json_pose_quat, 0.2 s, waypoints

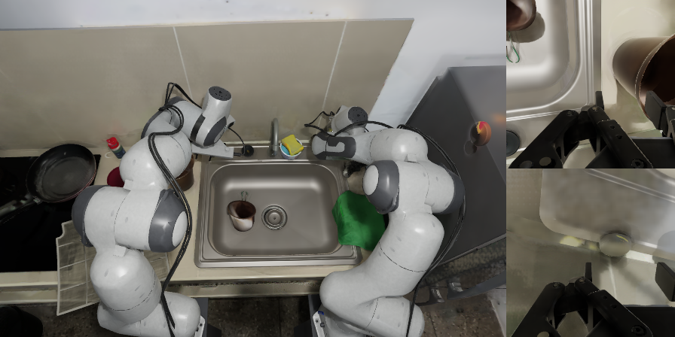R 697 -302 102, 39 11 -91, -28 96 0, 68. L 555 194 204, -4 28 -96, 3 96 28, 47. Camera -83 14 1208, 50 -1 -87, -3 -100 -1
{"right": {"position": [0.697, -0.302, 0.102], "rotation": [0.205, -0.138, 0.968, 0.030], "gripper": 0.068}, "left": {"position": [0.555, 0.194, 0.204], "rotation": [0.020, -0.012, -0.989, -0.143], "gripper": 0.047}}

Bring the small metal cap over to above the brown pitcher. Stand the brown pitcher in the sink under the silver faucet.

{"right": {"rotation": [0.203, -0.136, 0.969, 0.032]}, "left": {"position": [0.553, 0.211, 0.206], "rotation": [0.012, -0.006, -0.989, -0.150], "gripper": 0.046}}
